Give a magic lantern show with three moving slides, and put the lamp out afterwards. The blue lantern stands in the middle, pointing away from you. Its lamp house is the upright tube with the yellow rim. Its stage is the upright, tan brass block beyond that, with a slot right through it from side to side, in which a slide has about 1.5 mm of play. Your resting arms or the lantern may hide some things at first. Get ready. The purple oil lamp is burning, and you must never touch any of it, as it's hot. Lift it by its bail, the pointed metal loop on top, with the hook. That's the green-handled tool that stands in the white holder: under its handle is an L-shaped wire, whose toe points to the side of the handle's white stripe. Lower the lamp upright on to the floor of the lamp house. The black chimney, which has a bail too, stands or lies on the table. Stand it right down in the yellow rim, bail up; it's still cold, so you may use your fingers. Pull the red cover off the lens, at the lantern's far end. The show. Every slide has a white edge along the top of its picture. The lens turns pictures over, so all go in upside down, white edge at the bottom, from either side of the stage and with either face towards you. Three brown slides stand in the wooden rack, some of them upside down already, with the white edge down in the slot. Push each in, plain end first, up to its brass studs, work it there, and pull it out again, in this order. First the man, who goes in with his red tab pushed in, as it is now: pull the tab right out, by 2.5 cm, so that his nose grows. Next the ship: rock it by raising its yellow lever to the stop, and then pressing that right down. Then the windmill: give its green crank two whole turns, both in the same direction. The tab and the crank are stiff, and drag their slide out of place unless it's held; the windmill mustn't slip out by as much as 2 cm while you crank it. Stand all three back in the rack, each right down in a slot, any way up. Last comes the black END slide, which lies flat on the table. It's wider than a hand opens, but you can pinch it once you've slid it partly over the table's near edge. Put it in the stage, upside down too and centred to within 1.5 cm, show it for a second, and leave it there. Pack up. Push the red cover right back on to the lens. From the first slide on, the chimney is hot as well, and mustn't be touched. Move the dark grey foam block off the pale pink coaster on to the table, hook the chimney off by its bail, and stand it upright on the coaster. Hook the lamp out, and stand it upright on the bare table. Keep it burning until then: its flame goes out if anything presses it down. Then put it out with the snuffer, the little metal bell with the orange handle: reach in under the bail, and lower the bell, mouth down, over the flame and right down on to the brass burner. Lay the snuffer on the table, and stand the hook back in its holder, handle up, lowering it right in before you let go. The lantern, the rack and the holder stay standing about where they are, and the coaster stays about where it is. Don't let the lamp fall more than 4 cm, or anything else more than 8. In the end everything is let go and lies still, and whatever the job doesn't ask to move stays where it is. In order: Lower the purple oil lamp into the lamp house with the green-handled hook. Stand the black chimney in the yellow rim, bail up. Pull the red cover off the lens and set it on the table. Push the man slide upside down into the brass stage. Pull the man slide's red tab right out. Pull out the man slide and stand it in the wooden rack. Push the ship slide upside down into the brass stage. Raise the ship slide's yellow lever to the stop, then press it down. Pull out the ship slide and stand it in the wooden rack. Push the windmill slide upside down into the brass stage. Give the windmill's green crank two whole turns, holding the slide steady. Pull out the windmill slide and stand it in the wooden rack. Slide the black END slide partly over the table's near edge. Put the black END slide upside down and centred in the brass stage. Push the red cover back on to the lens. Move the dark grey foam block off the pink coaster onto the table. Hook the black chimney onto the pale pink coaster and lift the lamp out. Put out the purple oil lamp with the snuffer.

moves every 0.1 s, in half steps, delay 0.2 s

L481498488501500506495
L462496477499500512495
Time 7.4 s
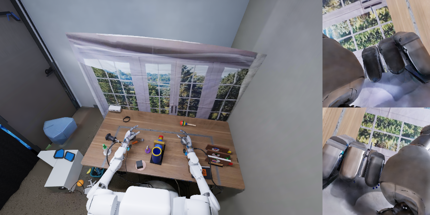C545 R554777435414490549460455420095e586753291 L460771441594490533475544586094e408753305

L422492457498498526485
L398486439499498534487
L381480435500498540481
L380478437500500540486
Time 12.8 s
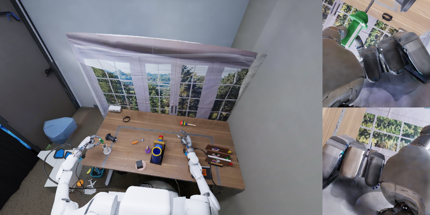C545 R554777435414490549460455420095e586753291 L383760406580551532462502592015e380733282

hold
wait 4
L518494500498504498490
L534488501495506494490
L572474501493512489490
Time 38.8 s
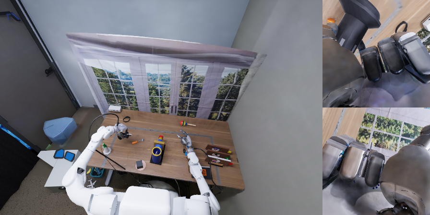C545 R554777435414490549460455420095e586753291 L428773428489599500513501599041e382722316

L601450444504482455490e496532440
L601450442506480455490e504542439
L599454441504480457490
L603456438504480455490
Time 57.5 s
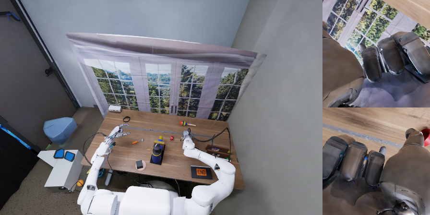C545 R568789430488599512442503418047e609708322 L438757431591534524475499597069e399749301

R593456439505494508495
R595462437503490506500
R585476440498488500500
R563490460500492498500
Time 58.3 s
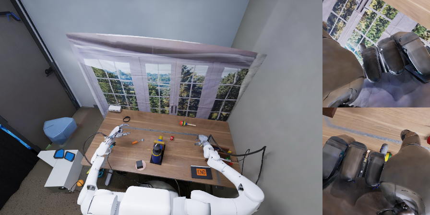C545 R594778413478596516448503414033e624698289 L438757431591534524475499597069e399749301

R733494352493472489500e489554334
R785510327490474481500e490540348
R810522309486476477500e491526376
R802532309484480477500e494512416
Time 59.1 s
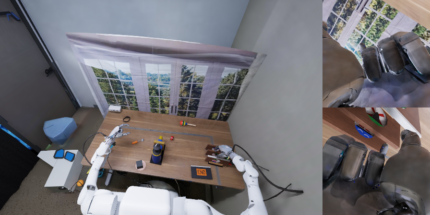C545 R637781385482598505476501403033e622709269 L438757431591534524475499597069e399749301

R510502497
hold
hold
hold
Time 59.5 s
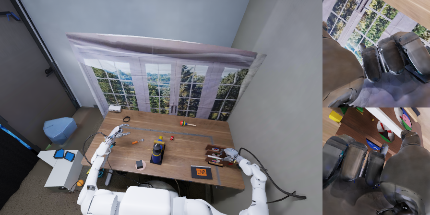C545 R644781381482598505477500403033e622709271 L438757431591534524475499597069e399749301

R494526501
R490552501
R488564497
R490560499e486544505
R494532501500502500469e490534503
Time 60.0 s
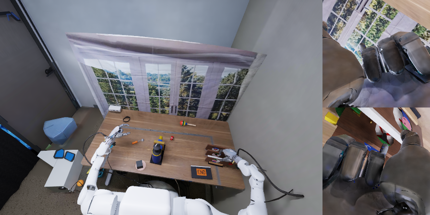C545 R643787381483598505477501403033e621711272 L438757431591534524475499597069e399749301

R494508505500502502469
R501494506502500500493
R500496502502500500493
R500498502502500500493
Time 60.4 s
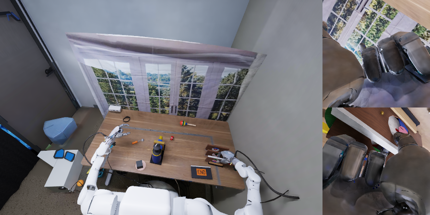C545 R642793381483598504477500403010e620716272 L438757431591534524475499597069e399749301

R500474502
R500454502
R500440502
R500442500
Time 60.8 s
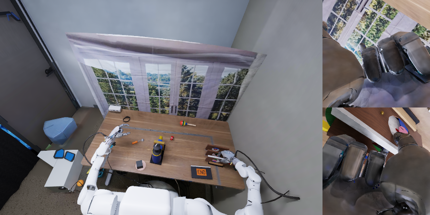C545 R642791381483598504477500403010e620715271 L438757431591534524475499597069e399749301

R502466498e499500490
R502488498e498508498
hold
hold
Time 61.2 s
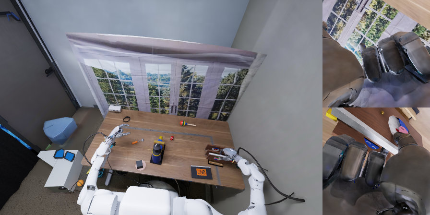C545 R642782381483598505477501403010e621713269 L438757431591534524475499597069e399749301

hold
hold
R482490506501500510493 L518488498498504496500
R465478511502502518493 L538476496497508494500
R434458522505504534493 L576452493497516490492
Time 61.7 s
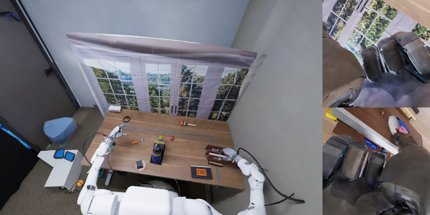C545 R641781381482598505477500403010e621713268 L438756431591533524475500597069e399749301

R408442531508504543493 L602434491495522484492
R397434536511504549493 L617424487494526482490
R395434534511504549493 L617422487494526482494
R394436532511502549493 L617422487494526482491
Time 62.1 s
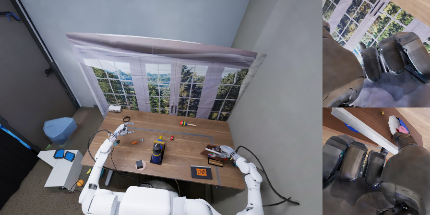C545 R627772386458590510474498403010e620716268 L453747430596527512486505599062e400749303

R392436532511502549493 L619422487494526482494
R393436534509504549493 L619422487494526482491
R391436534509502549493 L619420487494526482494
R389434532511502551493 L610424490495524484493e533492549
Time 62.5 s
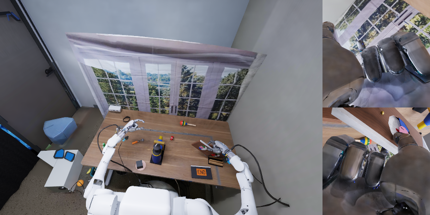C545 R607758393429569518472495404010e617723266 L475733428599515494505511599049e405750310

R391434532511504551493 L601430489495522486495e533490549
R389436532509502549493 L574450493497516490500
R387434533509502549493 L552466493497510492500
R387432533511502551493 L522486498
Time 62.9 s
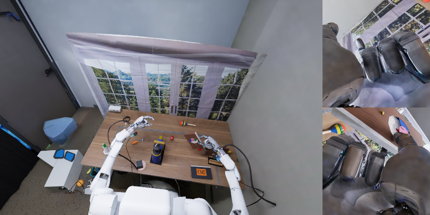C545 R586745400411538524471492405010e612731265 L495720426598504478521514597039e412749319

R384432531511502551493 L508494499
R387432533511502551493 L502498500
R385432533511502551493
R385432533509502551493
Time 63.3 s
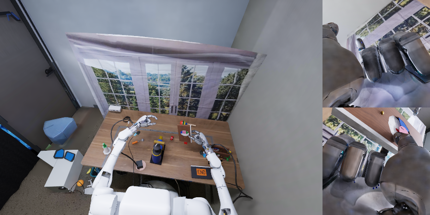C545 R565731407404502529471488405010e603742269 L499717425597502475524514596039e414749321

R382430531509500551493
R390434528510500547493
R398440526510500543493
R427458519507500531493
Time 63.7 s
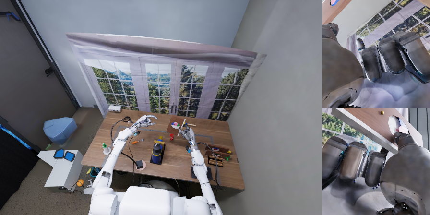C545 R544718414411467531473484405010e588754276 L499717425597502475524514596039e414749321

R449474513504500520493
R479488508501500508493
R490496501
hold
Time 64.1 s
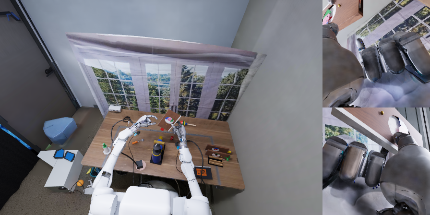C545 R531710418419449530476483404010e575759283 L500717425597502475524514596039e414749321

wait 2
L518500494
L529500491502500502500
L535500487
L527500491
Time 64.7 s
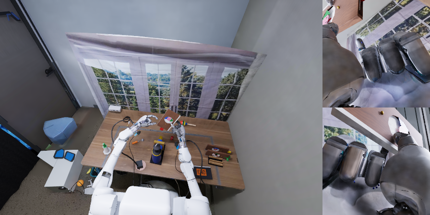C545 R531710418420448529476483404010e574759283 L501716425597502476524514596039e415749321

L522500494
L518502494
L516500495
L516502495
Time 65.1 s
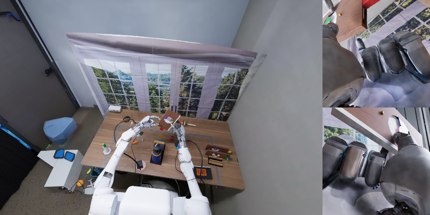C545 R531710418420448529476483404010e574759283 L506716423597502475524514596039e416750321

L516502497
L516502497
L510502497502502500463
L504500500502502500463
